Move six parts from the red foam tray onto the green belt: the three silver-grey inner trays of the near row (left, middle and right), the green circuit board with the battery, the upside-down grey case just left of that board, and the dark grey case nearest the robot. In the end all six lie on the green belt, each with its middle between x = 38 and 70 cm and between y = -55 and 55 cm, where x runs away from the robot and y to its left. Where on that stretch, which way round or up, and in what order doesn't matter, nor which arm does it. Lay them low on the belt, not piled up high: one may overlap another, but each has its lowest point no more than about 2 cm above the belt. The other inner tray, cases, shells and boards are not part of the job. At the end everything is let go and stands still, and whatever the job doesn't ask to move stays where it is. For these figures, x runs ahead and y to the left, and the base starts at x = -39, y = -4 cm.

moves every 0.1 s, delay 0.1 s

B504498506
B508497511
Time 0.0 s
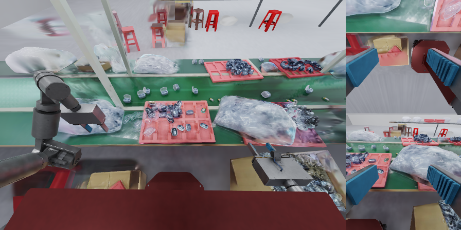C554 R598634303502537593600498499074e592597168 L404635322500600497600500500074e389605284 E500554

B512495516
B514494519
B514494520
B514494520
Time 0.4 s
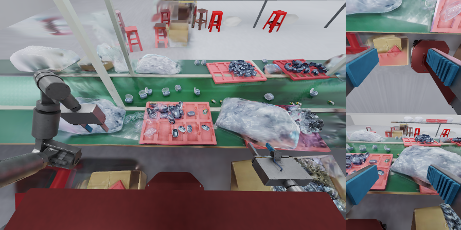C555 R596632303501537593600498499074e589596167 L402633321500600497600500500074e386603283 E500554

B514494520
B515494520
B515494520
B515494520
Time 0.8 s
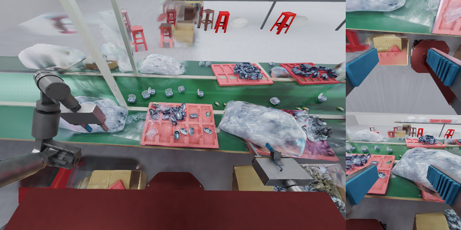C555 R596631304501537593600498500074e590595168 L402633322500600497600500500074e387602284 E500554

B514494519
B514494519
B514494519
B515494520
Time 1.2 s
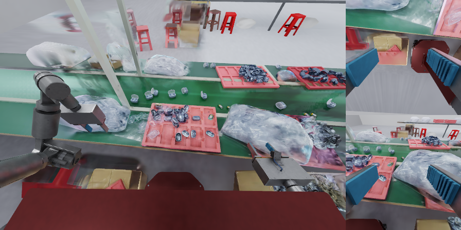C554 R598631304501537593600498499074e591595168 L404633322500600497600500500074e388603284 E500554

B515493520
B515493520
B514493520
B514494520
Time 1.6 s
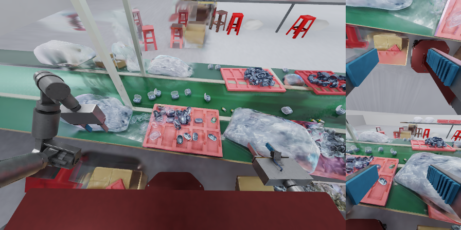C554 R599630306502537593600498499074e591593170 L404631325500600497600500500074e389601287 E500554

B514494520
B514494520
B515494519
B515494519
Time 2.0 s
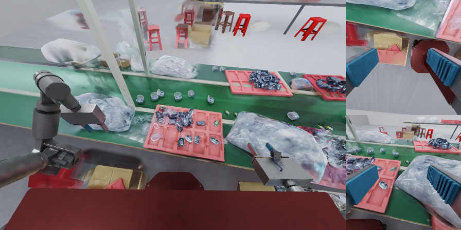C554 R594629303502537593600498499074e587593167 L400630322500600497600500499074e385600284 E500554

B515494520
B514494520
B514493520
B514493520
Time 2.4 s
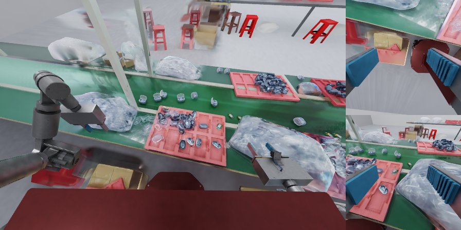C554 R597633306501537593600498500074e591596170 L403634322500600497600500501074e388604284 E500554

B514493520
B515494519
B514494520
B514494520
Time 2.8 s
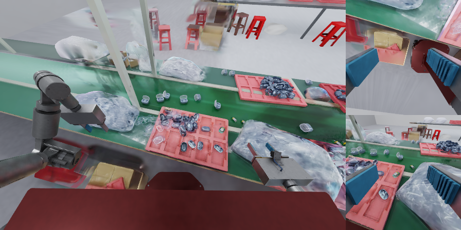C554 R596630304502537593600498498074e588593168 L402631324500600497600500499074e386601286 E500554

B514494520
B514494520
B515494519
B515493519
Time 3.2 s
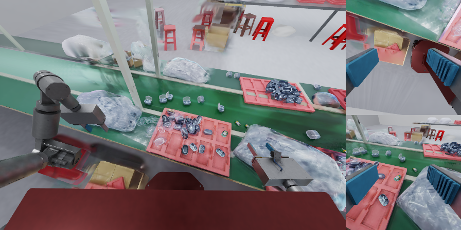C555 R597632304501537593600498500074e591596168 L402634321500600497600500501074e387604283 E500554

B515493519
B514493520
B514494520
B514494520
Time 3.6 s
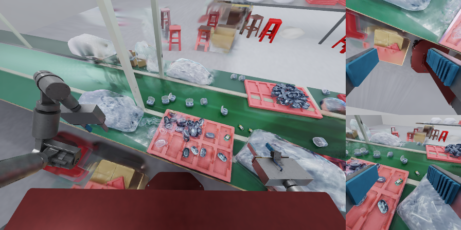C554 R599633305499537593600498501074e595597169 L405634319500600497600500502074e390604281 E500554

B514494520
B514494520
B514494520
B514493520
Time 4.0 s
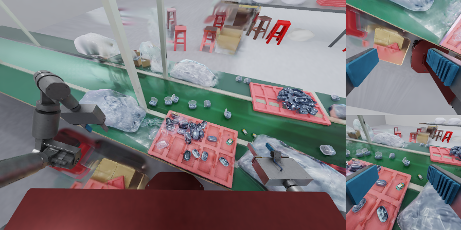C554 R596630302501537593600498500074e590593167 L402631319500600497600500501074e387601281 E500554

B514493520
B515493520
B515494519
B515494520
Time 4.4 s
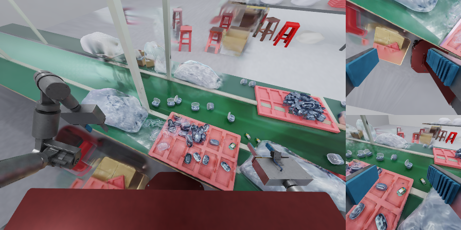C554 R600632308501537593600498500074e594595172 L406633325500600497600500500074e391603286 E500554

B514494520
B514494520
B514494520
B515495519
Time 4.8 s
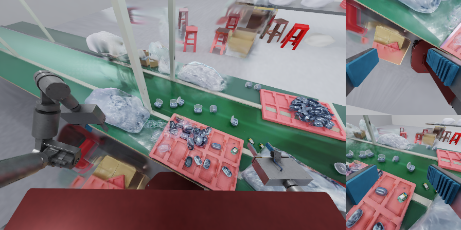C554 R599631305500537593600498501074e593594169 L404632321500600497600500501074e390602283 E500554

B515495519
B515495519
B515495520
B515495520
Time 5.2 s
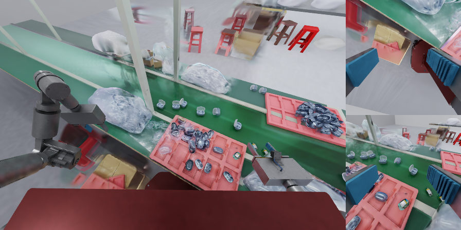C554 R599627307501537593600498500074e593591171 L405629324500600497600500500074e390598286 E500554

B511496514
B507498508
hold
hold
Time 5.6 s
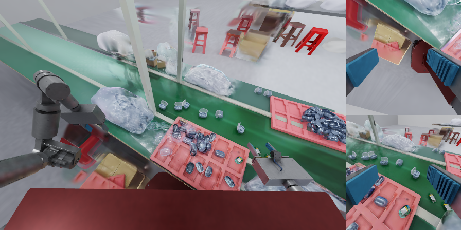C555 R598632300502537593600498498074e590595164 L404633320500600497600500499074e389603282 E500554

hold
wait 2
R487512497483500500500
R474526494468501499500
R480517494475500499500e565518549
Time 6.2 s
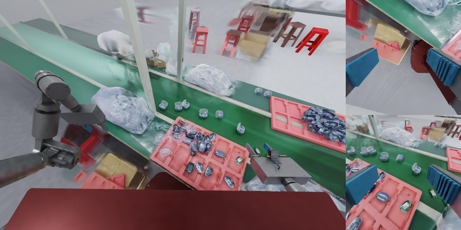C555 R595635299503549587600499498074e593599169 L404633320500600497600500499074e388602282 E500554

R469521490471500499500e517531568 L500497500
R454528489464500498500
R440527488460505502495e429552622 L500498499
R433526488458507502495e423532629
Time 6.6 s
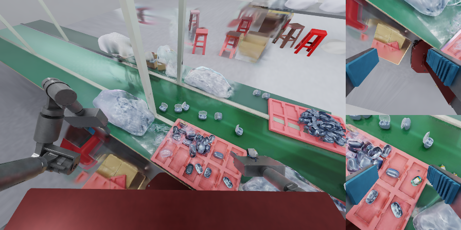C555 R573656296504586551600498496071e586620204 L398640319500600497600500500074e382606278 E500554

R430522487458511503494e422507610
R431517489464514505495e433487578
R438519491482514504495
R439522492497514502500
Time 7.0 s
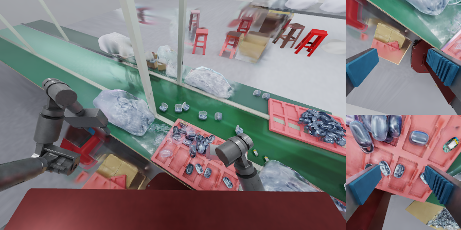C555 R548665292503600507598498480064e563624235 L398641319500600497600500500074e382607278 E500554

R442528490501514501500
R446531490500513501500
R462535493500513501500e502499505
R475538497501514501500
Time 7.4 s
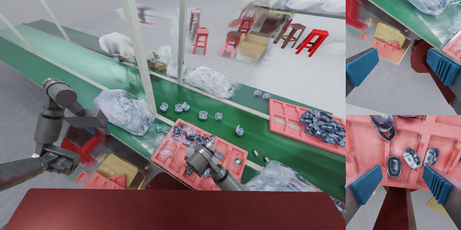C555 R522680287502600505590500457062e557622234 L398641319500600497600500500074e382607278 E500554

R489528499500508500500
R498515500
R500507500e511503508
Re510502508
